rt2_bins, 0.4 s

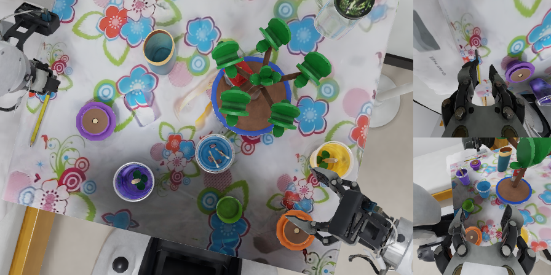R 270 -114 173, 21 89 -41, 96 -28 -10, 84. L 363 394 69, 9 -1 -100, -10 -99 1, 21. Camera 281 65 849, 6 0 -100, 24 -97 2

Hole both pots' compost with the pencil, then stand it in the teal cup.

0 128 128 128 128 128 128 76 125 136 117 130 138 132 214
